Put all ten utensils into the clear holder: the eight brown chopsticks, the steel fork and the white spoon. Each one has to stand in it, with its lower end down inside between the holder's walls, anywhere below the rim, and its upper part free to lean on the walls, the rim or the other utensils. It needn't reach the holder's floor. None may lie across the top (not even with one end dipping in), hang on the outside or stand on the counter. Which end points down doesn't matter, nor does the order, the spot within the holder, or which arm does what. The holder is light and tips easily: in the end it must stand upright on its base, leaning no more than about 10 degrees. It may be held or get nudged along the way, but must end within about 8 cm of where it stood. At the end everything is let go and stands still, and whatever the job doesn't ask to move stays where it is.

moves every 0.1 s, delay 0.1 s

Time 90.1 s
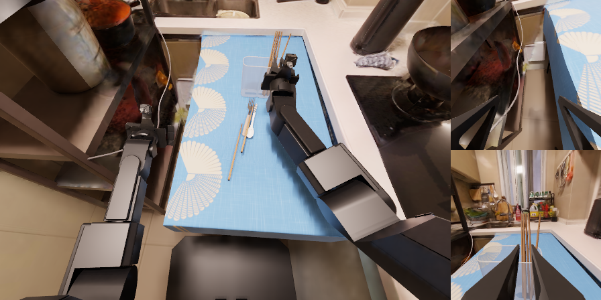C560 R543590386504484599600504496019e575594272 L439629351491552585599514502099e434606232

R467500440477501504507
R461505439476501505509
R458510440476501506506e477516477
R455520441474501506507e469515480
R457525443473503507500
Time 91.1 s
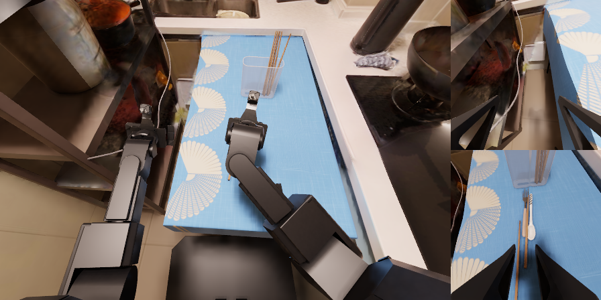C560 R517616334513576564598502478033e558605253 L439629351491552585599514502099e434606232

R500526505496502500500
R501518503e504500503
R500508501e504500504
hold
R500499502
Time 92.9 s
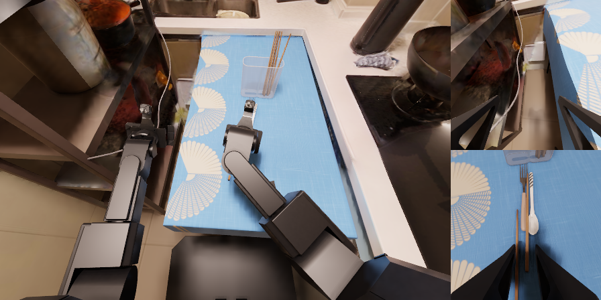C560 R516626335514580558597500476033e556604254 L439629351491552585599514502099e434606232

R501516495e506500502
R502511498
R500507500
R499504500
R498503499
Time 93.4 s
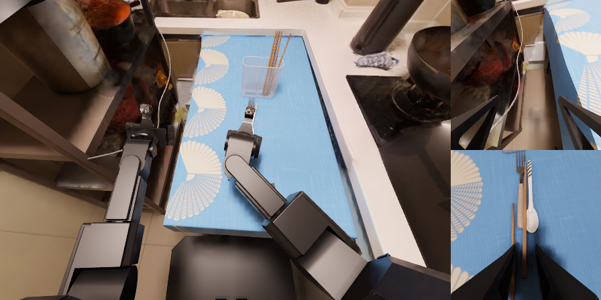C560 R517631334515581557597500475033e558604254 L439629351491552585599514502099e434606232

R498501499
R498501499e501500503
R498501499500500500466
R499500501501500499466
R501500502501501500480
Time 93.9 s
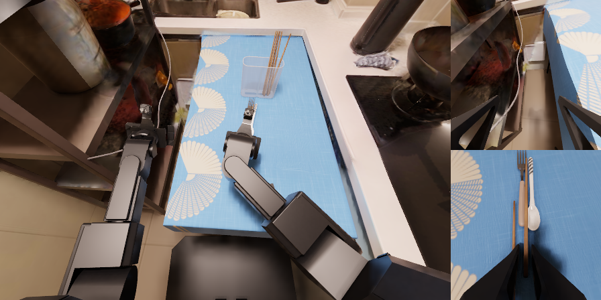C560 R516632334515581557597500475013e558604255 L439629351491552585599514502099e434606232

R500501501500500500495
R500500500500500500495
R500500500500500500495
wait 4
R500492500
R500483500
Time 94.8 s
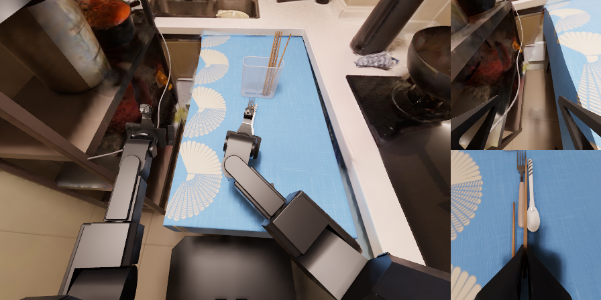C560 R517632333515582555597499474005e559604255 L439629351491552585599514502099e434606232

R505480502
R510482501503500501495
R521491498
R527496496
R529502495
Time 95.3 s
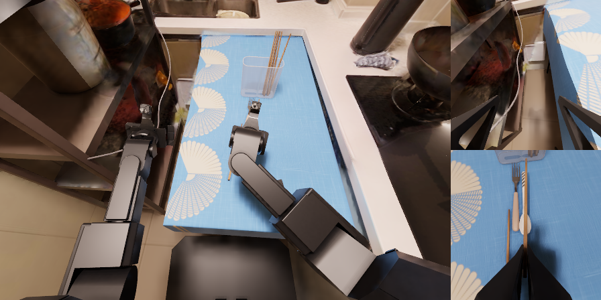C560 R522625334516580558597499475005e564603256 L439629351491552585599514502099e434606232

R527508493
R521509494
R515509496
R506509497
R502511496
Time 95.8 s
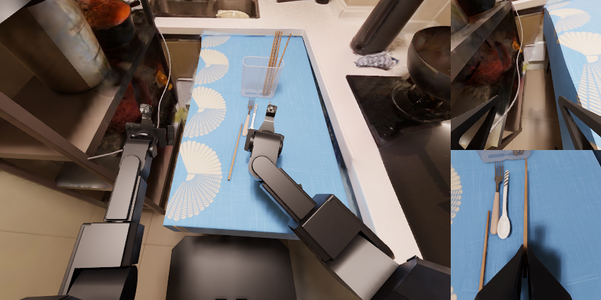C560 R532628333516580558597499475005e572604253 L439629351491552585599514502099e434606232

R501513497
R501516496
R501516496
R501514495
R500509497498500501529
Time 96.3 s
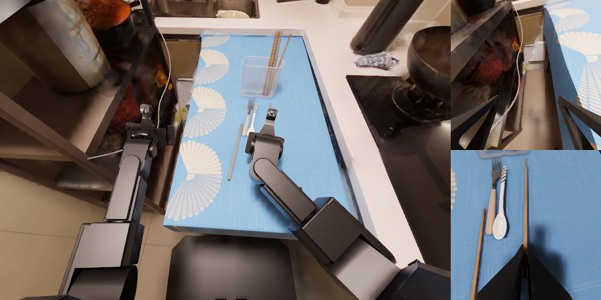C560 R533631333516580558597499475005e573604251 L439629351491552585599514502099e434606232

R500507497499500501529
R500506497499501500524
R500506496499501500505
R500506496
R499505497
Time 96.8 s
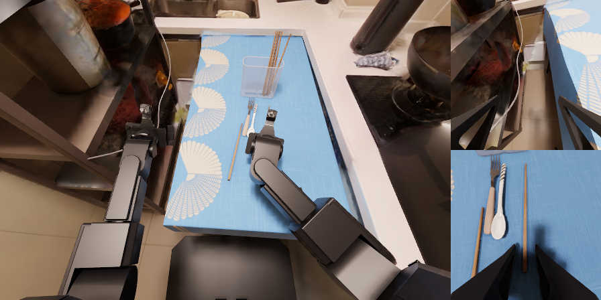C560 R533632333516580558597499475033e573604251 L439629351491552585599514502099e434606232

R499503498
R499495500
R499488500
R501477509499500501500
R502469518497499502500
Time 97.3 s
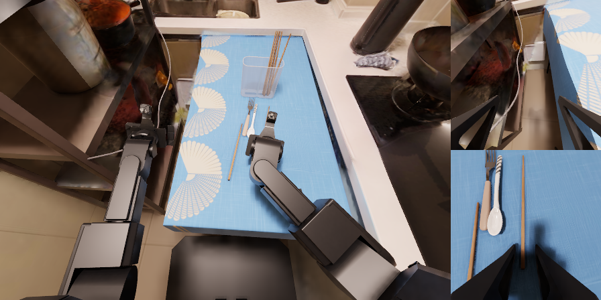C560 R533633331516583554597498474033e572604252 L439629351491552585599514502099e434606232

R508464540498499502500
R515468552498500502500
R521480557495502501500
R523491557492502500500
R521502549492502500500
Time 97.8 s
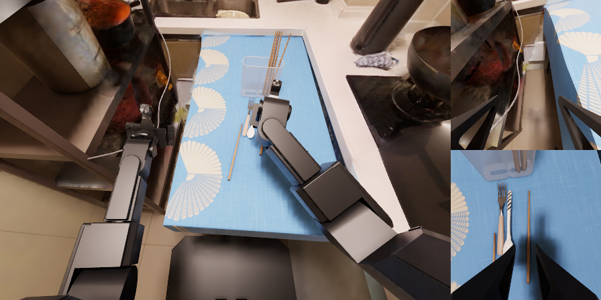C560 R536620352511588545597501476033e573596270 L439629351491552585599514502099e434606232

R518509540493502500500
R510519521496501500500
R503526507
R499518499
R499510497
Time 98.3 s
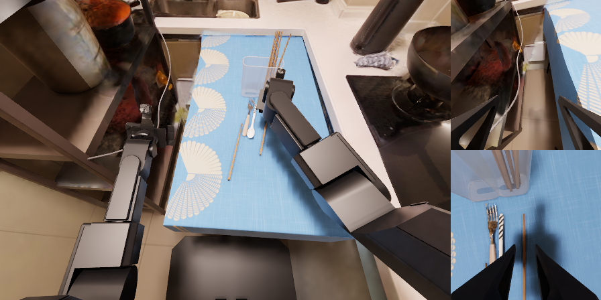C560 R541626363511591541597499475033e572590279 L439629351491552585599514502099e434606232

hold
hold
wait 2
R499503502
R497507502
R497513501
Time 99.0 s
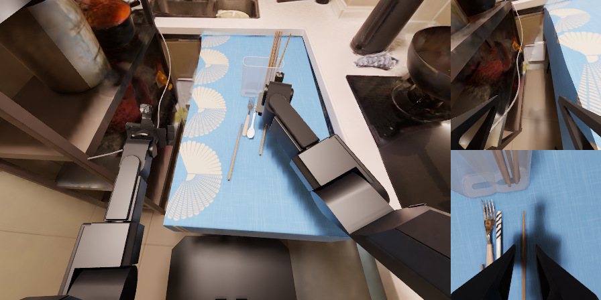C560 R541628363511591540597499475033e571591278 L439629351491552585599514502099e434606232

R498516500
R500515499
R501514498
R500513497
R500511497
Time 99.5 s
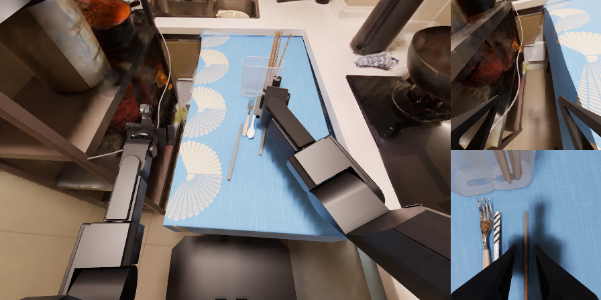C560 R540633364511591541597499475033e570591278 L439629351491552585599514502099e434606232

R500508497
R500505498
R500504498
R500504498
R500503498
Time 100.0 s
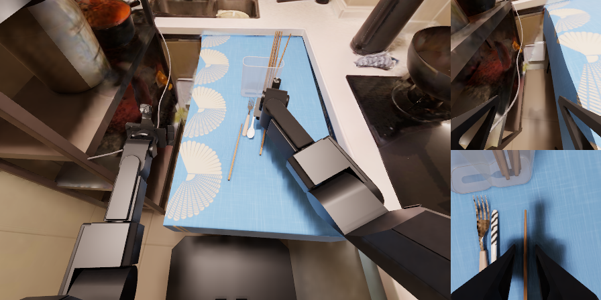C560 R541634364511591540597499475033e569591278 L439629351491552585599514502099e434606232

R500502499
R499503499
R499502499
R500502499
R500502499
R500502499
R500502499
R500502499
R499502499
R499502499
R499502499500500500467
R500502499500500500467
R502502500500500500480
R503502500
